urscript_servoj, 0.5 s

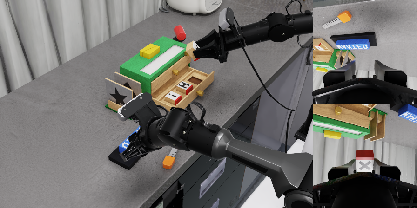R joints 35 71 -53 -9 10 8, 333 -81 217, 79 47 -39, -53 85 -6, 34. L joints 5 55 -45 -26 47 23, 262 252 154, 65 -26 -72, 19 97 -18, 39. Camera -188 752 806, 49 -60 -63, -78 -63 0
servoj([0.6148, 1.2352, -0.9316, -0.1617, 0.1752, 0.1373]) # right
rq_move(159) # right
servoj([0.0908, 0.9574, -0.7780, -0.4484, 0.8163, 0.4020]) # left
rq_move(141) # left

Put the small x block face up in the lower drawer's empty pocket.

servoj([0.4373, 1.3041, -1.0526, -0.1093, 0.4696, 0.1568]) # right
rq_move(255) # right
servoj([0.1396, 0.8640, -0.5499, -0.0938, 0.5114, 0.1166]) # left
rq_move(138) # left
